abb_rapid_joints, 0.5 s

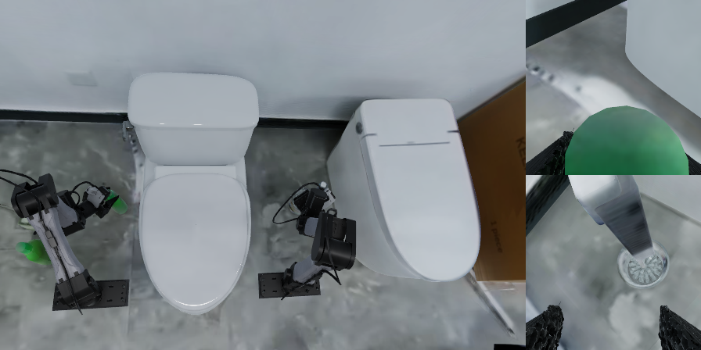R joints -16 101 21 29 7 35, 304 -422 354, 56 -30 -77, -72 -64 -27, 62. L joints 25 165 55 54 55 51, 373 327 194, 64 -61 -47, -69 -72 0, 49. Camera -2 -6 1591, 30 -18 -93, -5 -98 18
T_ROB_R: MoveAbsJ [-15.9,101.0,20.9,29.1,6.6,35.2], vmax, fine, tool0;
T_ROB_R: g_MoveTo 61.7;
T_ROB_L: MoveAbsJ [24.7,164.8,55.1,54.2,54.7,50.6], vmax, fine, tool0;
T_ROB_L: g_MoveTo 48.7;

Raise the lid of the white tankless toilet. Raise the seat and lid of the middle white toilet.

T_ROB_R: MoveAbsJ [-58.4,79.4,11.6,28.3,-25.5,31.9], vmax, fine, tool0;
T_ROB_R: g_MoveTo 81.1;
T_ROB_L: MoveAbsJ [24.6,169.1,55.2,56.3,55.5,49.1], vmax, fine, tool0;
T_ROB_L: g_MoveTo 8.5;
